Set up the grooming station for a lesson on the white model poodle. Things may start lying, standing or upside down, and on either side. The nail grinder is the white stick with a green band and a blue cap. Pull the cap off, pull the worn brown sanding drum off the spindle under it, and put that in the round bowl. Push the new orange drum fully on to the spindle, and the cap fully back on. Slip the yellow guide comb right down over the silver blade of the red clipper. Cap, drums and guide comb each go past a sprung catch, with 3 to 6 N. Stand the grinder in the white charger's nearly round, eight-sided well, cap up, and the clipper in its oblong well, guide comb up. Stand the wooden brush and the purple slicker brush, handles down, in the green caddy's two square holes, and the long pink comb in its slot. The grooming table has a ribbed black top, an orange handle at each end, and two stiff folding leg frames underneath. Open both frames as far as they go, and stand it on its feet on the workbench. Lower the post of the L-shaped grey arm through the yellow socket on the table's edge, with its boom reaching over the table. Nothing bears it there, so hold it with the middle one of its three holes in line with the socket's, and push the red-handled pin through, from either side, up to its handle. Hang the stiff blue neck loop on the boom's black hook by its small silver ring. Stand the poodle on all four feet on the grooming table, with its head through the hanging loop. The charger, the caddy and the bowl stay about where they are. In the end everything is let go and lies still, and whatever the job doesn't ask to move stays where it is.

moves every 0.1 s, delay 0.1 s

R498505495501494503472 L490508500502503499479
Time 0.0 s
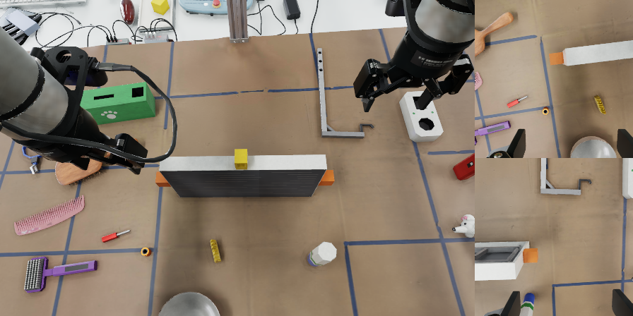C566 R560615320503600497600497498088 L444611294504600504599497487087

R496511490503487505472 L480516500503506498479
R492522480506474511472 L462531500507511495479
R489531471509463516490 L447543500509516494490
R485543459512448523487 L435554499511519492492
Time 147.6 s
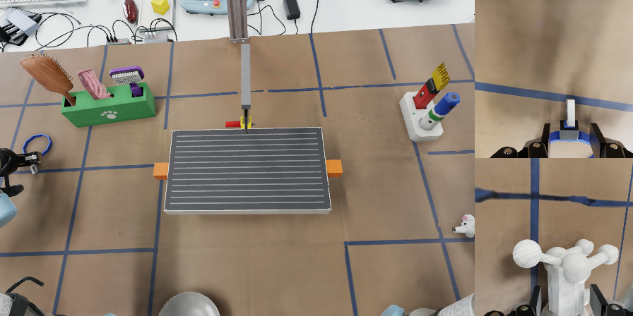C566 R654693275493570429507429430051 L337698338490590543402500478041

R499501497500500500460 L500501501500500500460
R499501498
R499500499500500501463 L500501500500500500471
R499500499500500501464 L500501499500500500482
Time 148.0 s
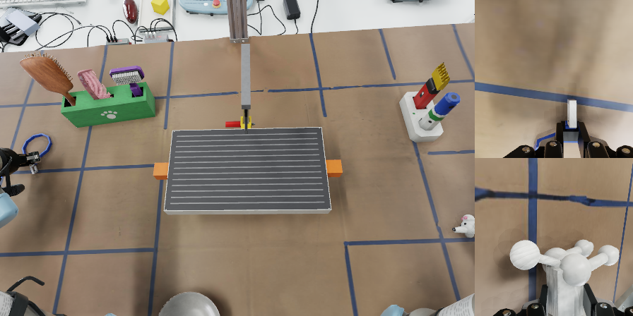C566 R654694274493570428507429430037 L337698338490590543402500478018

R499500499500500501464 L500501499500500500482
L500501499500500500482
R497487500 L503488498
R494474501 L505476496
R472463509506500500490 L522465481497497498490
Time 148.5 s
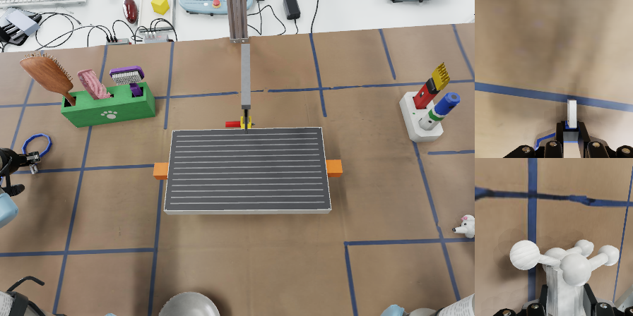C566 R653693273493569428507429430037 L338698338490590543402500478018

R451455517511500500490 L539456467495495496490
R430452524518500499490 L556452454492492494490
R416451528523500500490 L568451446490489492490
R409449530528501500490 L576449443487487491490
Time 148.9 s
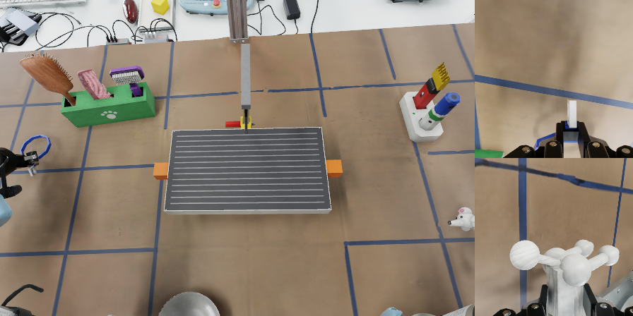C566 R644683277493575434507434425037 L345689332491592539403502475018

R405449532531501500490 L580448443486485490490
R404448532534500500490 L582447444484484489490
R403447532536500500490 L584445445483482488490
R403447532538500500490 L585444448482481487490
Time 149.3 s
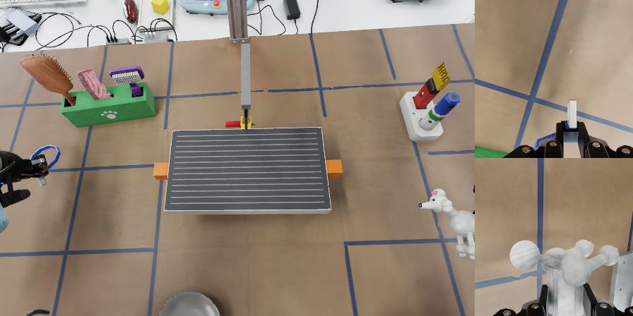C566 R622671284493589455506455411037 L364677319496596527407506463018

R403446533540500500490 L586443450481480487490
R403446533541500500490 L586440453480479486490
R402446533543500500490 L587439455479478486490
R402447533544500500490 L589438458478477485490
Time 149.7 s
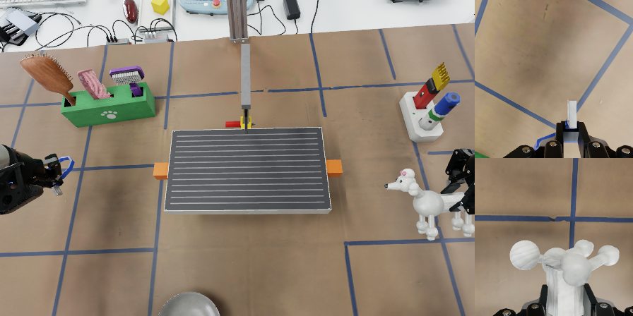C566 R599659292494599486506486401037 L385664307504599512416510447018

R401447533545500500490 L590438460477477485490
R400449533546500500490 L591437463476476484490
R399451533547500500490 L592437465476475483490
R397456533548500500490 L593437468475474483490
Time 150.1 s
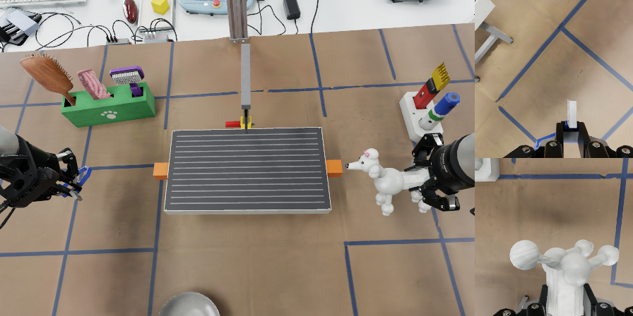C566 R576647301495597523506523403037 L406650298516599495429508431018

R396461533548500500490 L594437471474474482490
R409473528541500500490 L595438474474473482490
R421483523535499501490 L596439477473472481490
R445491514523499501490 L598441482472472480490
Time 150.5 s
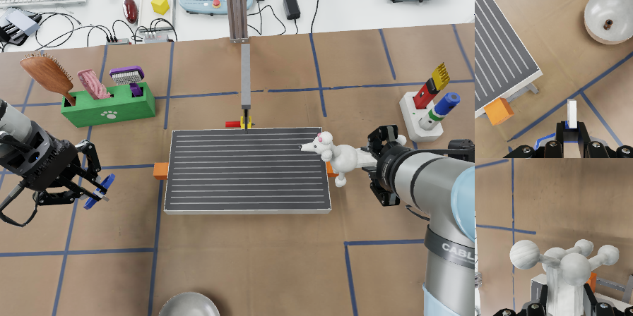C566 R553638309496582558507558419037 L428635291534592480446502416018

R465496508514499501490 L599442485471471480490
R480499503508500501490 L601444491471471479490
R490500501504500501490 L602446495470470479490
R495500501 L604452503470470479490
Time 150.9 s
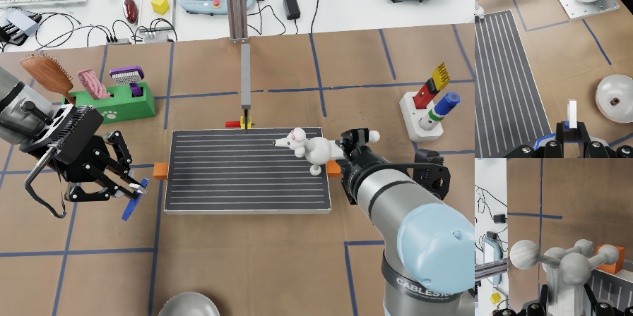C566 R542636312495572569506570429037 L452622288554579471467489406018

R497500500 L605456510470470479490
L604468521471471480490
L602477530472472481490
L586489533477477484490
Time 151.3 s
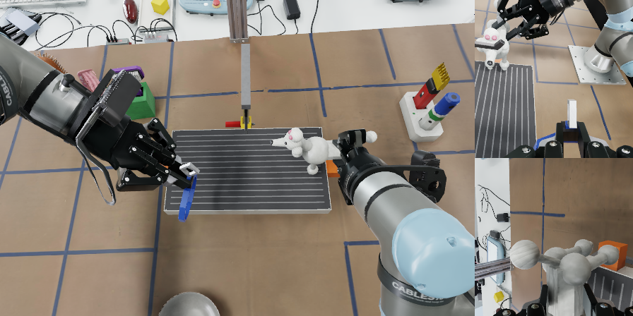C566 R541636312495571571506571430037 L477612290574560470487470406018

L570498534482482487490
L547502524488489491490
L529503516492494495490
L516502508496497497490
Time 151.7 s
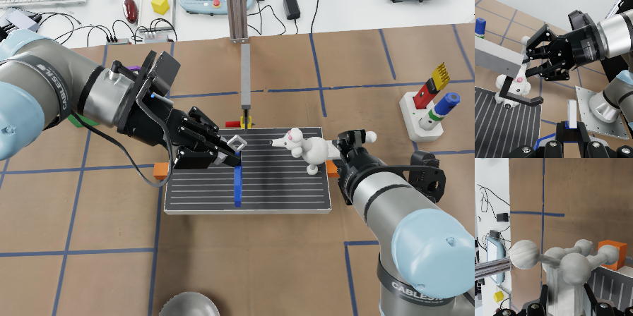C566 R541636312495571570506571429037 L495610298585547475498456410018

L508501504498498499490
L504500502
L502500501
hold
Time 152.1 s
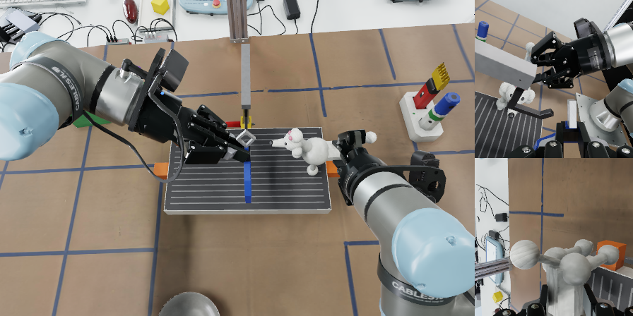C566 R541636312495571570506570429037 L497611299586545476499453412018

hold
hold
hold
hold
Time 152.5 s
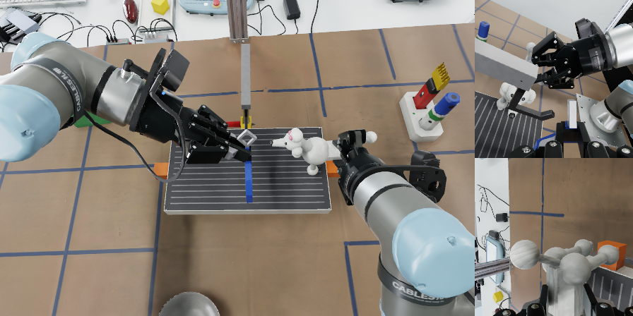C566 R541636312495571570506571429037 L498611299586544476500453412018

L499501502499501500490
L498502506
L498503509
L499505511
L499506512
L499508512
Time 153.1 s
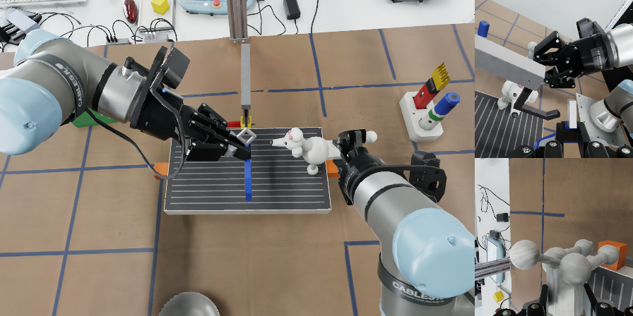C566 R541636312495571570506571429037 L498611301586544475499452412018

L499509512503500499490
L499509513507500499490
L499508514513500499490
L500507514517500499490
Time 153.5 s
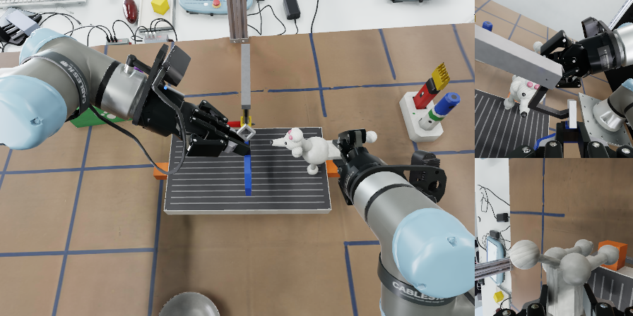C566 R541636312495571570506571429037 L497613304586545476498454411018

L500506515522500500490
L500503515525500500490
L500502515526500500490
L500502515527500500490
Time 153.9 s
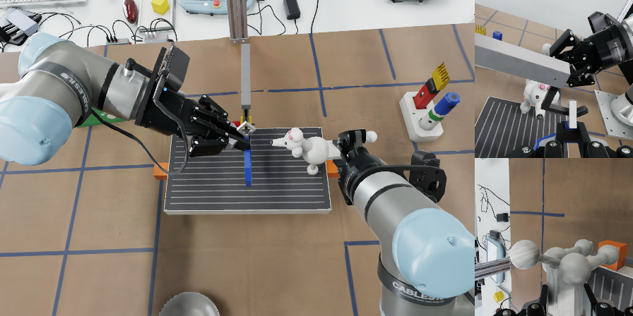C566 R541636312495571570506571429037 L497615308586548485498472404018

L500501514526500500490
L500501513525500500490
L500500509518500500490
L500500506512500500490
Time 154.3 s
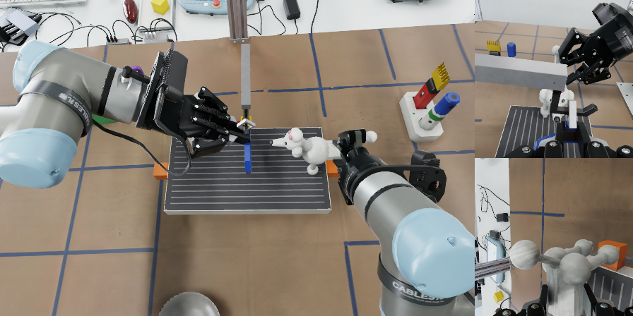C566 R541636312495571570506571429037 L497616311586550494498490400018

L500499503507500500490
L500499502504500500490
hold
hold
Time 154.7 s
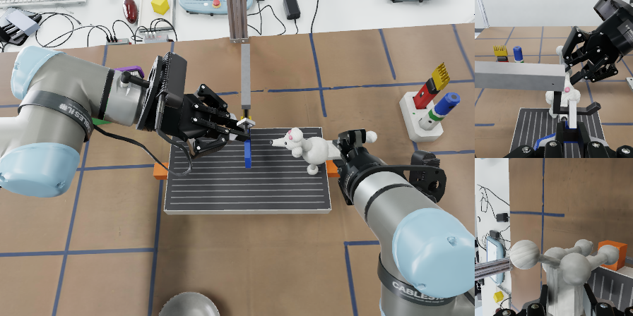C566 R541636312495571570506571429037 L497616312586550498498498400018

hold
hold
hold
hold
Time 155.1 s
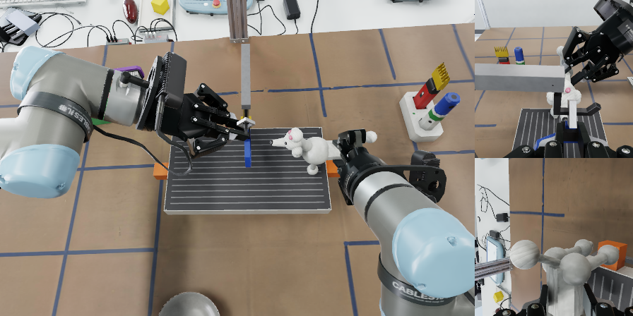C566 R541636312495571570506571429037 L497616312586550498498499400018

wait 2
L500501499499500500522
L499501499499501500522
L488498500499501500522
L477494501499501500522
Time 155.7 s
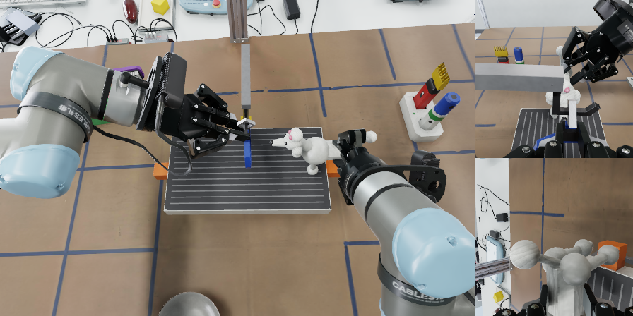C566 R541636312495571570506571429037 L497616311586550497498498400023

L463490502500500500516
L453486502
L446484502
L443483502
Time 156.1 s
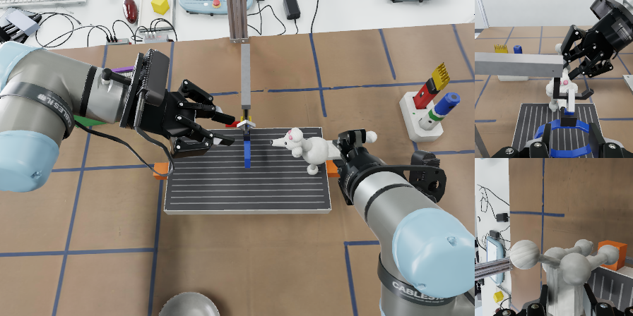C566 R541636312495571570506571429037 L490614312586550497498498400040

L445484502
L449485502
L463488501
L475492501
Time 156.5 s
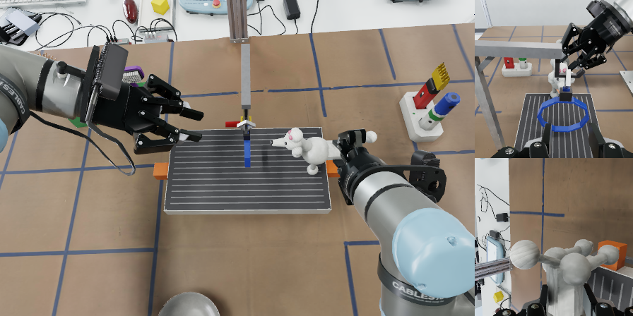C566 R541636312495571570506571429037 L477610312586550497498498400040

L486495501
L493497501
L496499501
L498499501
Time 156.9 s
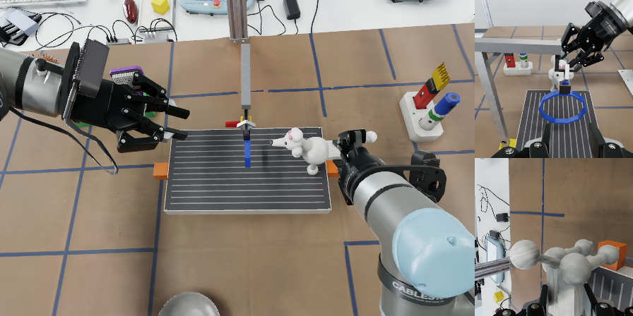C566 R541636312495571570506571429037 L473609312586550497498498400040

hold
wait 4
R490502500500500498490
R480504501
R470506501500500496490
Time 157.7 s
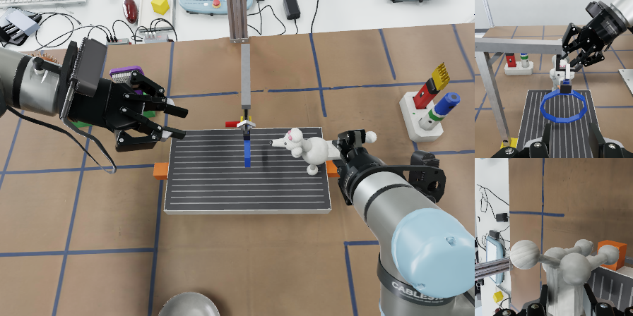C566 R541636312495571570506570429037 L472609313586550497498498400040

R462506502500499495490
R461505501500499496490
R461504501500499496490
R464502501
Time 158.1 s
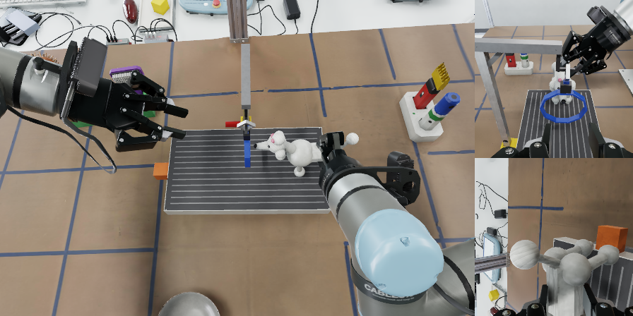C566 R533638312497571570509570429037 L472609313586550497498498400040

R466501501
R467500501
R468500501
R469500501500500501490
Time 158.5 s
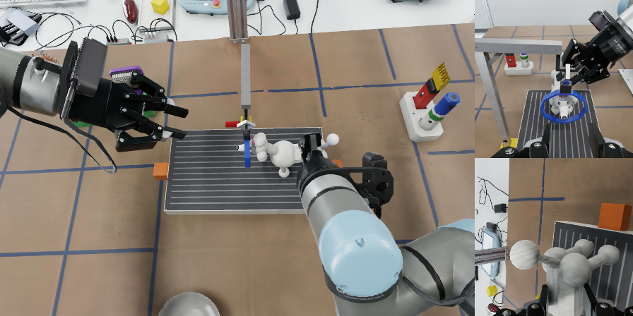C566 R524639312498571570511570429037 L472609313586550497498498400040

R470501501
R472502501500501505490
R474503501500501508490
R477504501500500511490
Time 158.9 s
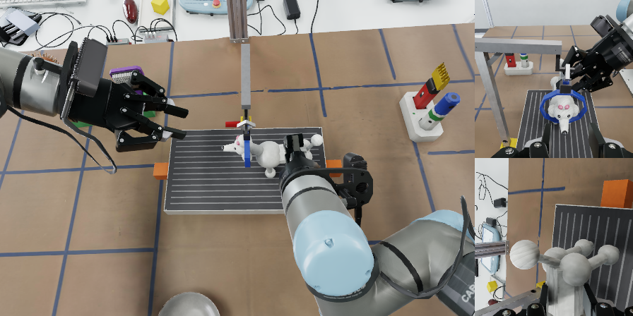C566 R517639312497571570509570429036 L472609312586550497498498400040

R478505501500500514490
R484505501500500512490
R490507500500500510490
R495506500500500507490
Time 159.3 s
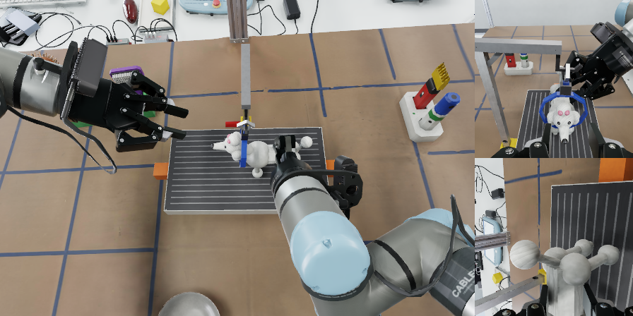C566 R512640312490571570502570429036 L472609312586550497498498400040

R498504500500500504490
R499502500
hold
hold
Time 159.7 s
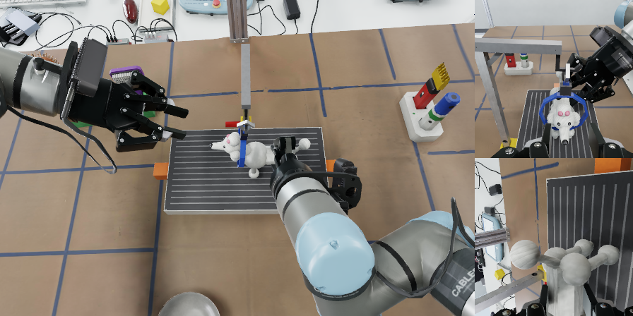C566 R512641312487570570499571429036 L472609312586550497498498400040

hold
R500502500
R500503500
R500503500500500500528
R500502500500500500528
R501502500500500500528
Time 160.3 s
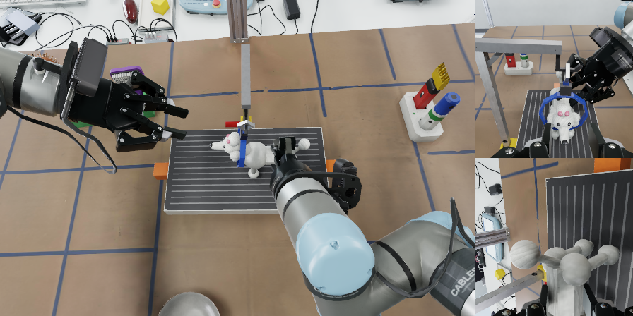C566 R511641312487570570499571429036 L472609312586550497498498400040

R501502500500500500528
R501501500500500500521
R500500500500500500507
hold
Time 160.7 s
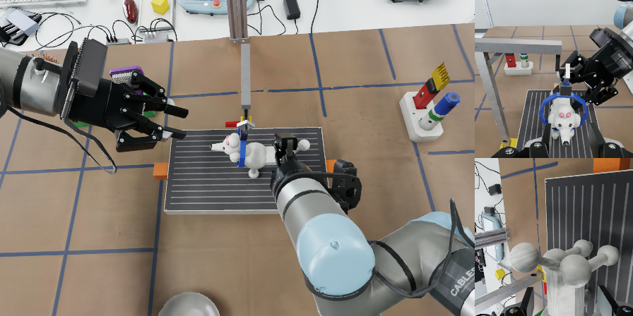C566 R512642312487570570499571429064 L472609312586550497498498400040

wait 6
R501490491
R503482483
R510469474
R516460469
R531455473
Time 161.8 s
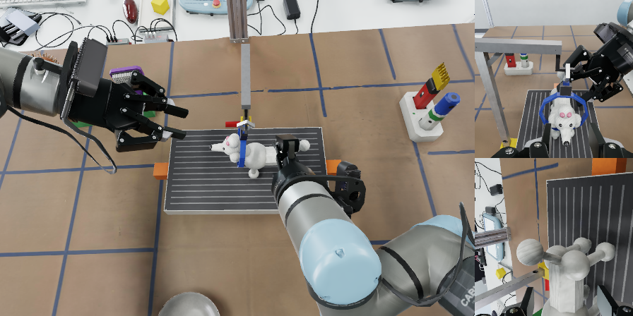C566 R512638309487570570499571429064 L472609312586550497498498400040

R544452480
R548456488
R548462492
R535473495
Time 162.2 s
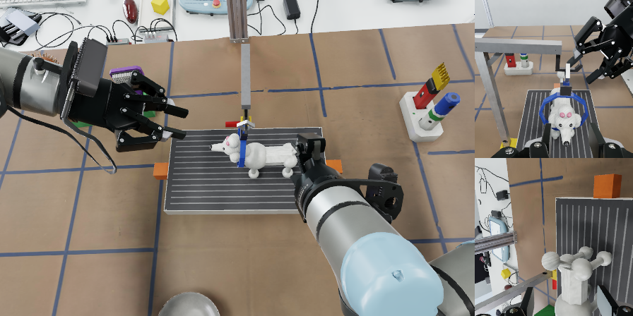C566 R521627304487570570499571429064 L472609312586550497498498400040

R523484497
R513492498
R507496499
R503499499
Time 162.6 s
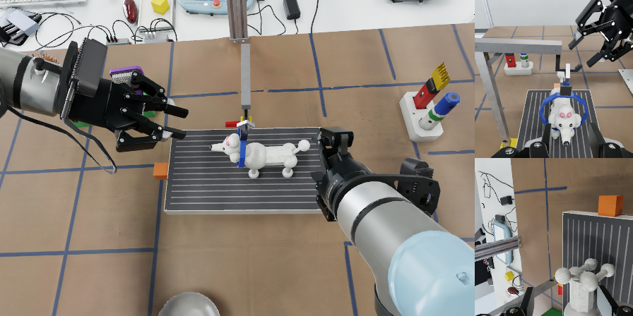C566 R528621304487570570499571429064 L472609312586550497498498400040

hold
hold
hold
hold
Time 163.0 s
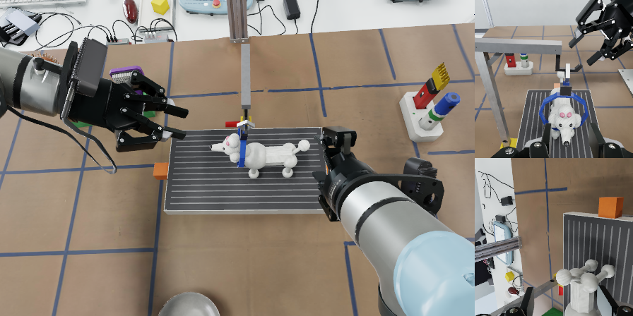C566 R528621303487570570499571429064 L472609312586550497498498400040

hold
hold
hold
hold
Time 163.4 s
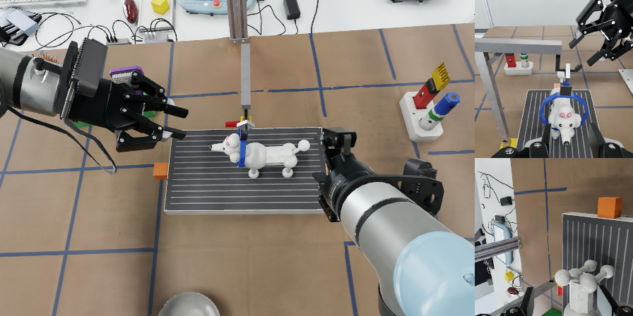C566 R528621303487570570499571429064 L472609312586550497498498400040

hold
hold
hold
hold
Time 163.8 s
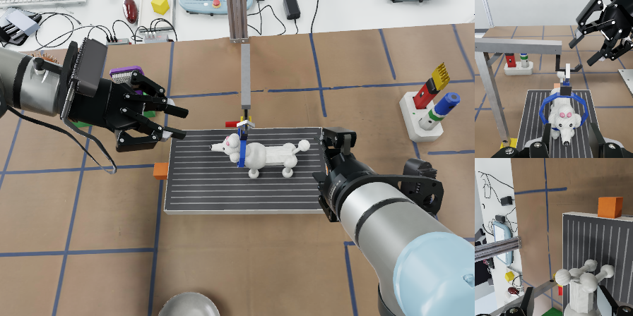C566 R528621303487570570499571429064 L472609312586550497498498400040

hold
hold
hold
hold
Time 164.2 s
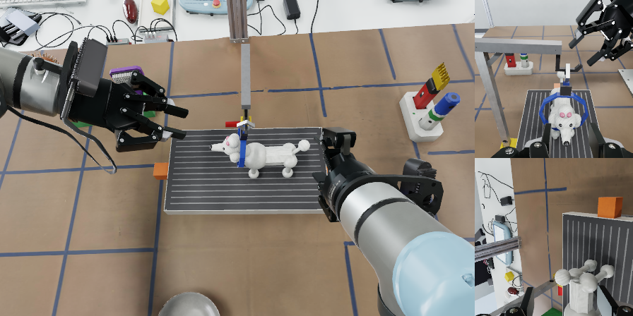C566 R528621303487570570499571429064 L472609312586550497498498400040

done
